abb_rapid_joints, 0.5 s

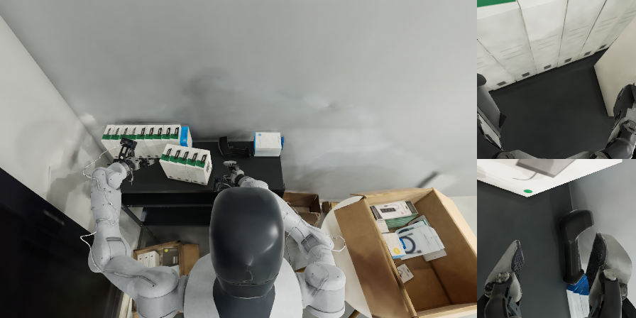R joints -43 -73 42 -100 -100 -28 41, 548 60 97, 74 56 -37, 54 -18 82, 70. L joints 37 -38 -68 -59 25 -34 -43, 632 457 112, 79 -37 -49, -39 -92 8, 120. Camera -82 -6 1125, 55 0 -83, -3 -100 -2
T_ROB_R: MoveAbsJ [-42.5,-73.3,41.5,-99.8,-100.3,-28.2,41.0], vmax, fine, tool0;
T_ROB_R: g_MoveTo 70.2;
T_ROB_L: MoveAbsJ [37.2,-38.2,-67.9,-58.9,25.0,-34.1,-42.5], vmax, fine, tool0;
T_ROB_L: g_MoveTo 120.2;

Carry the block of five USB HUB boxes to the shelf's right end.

T_ROB_R: MoveAbsJ [-41.0,-77.8,38.8,-94.3,-102.7,-26.1,40.0], vmax, fine, tool0;
T_ROB_R: g_MoveTo 69.9;
T_ROB_L: MoveAbsJ [38.4,-39.6,-67.2,-56.5,27.3,-35.4,-39.0], vmax, fine, tool0;
